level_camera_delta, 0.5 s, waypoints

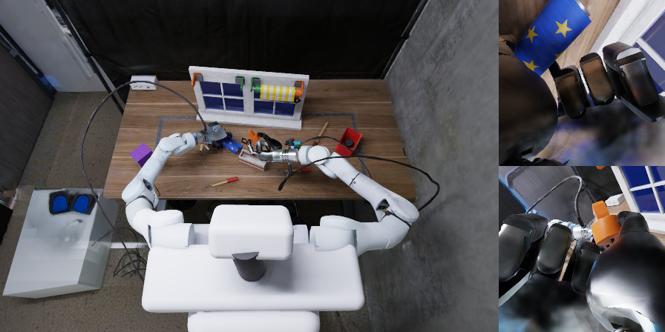R 6 1062 684, -55 -4 83, 81 -26 52, 36, tips -24 -139 245, -23 -187 246, -5 -142 145, 20 -138 143, 37 -147 131. L -146 1284 799, 16 96 21, 57 -26 77, 46, tips -46 139 232, -46 196 231, -20 155 132, 0 156 130, 15 166 116. Camera 1308, -1 89 46, 100 2 0

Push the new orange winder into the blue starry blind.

R500500500500500500477t500500500i500499500r500500500 L502490497500500500469t501502500i501498500
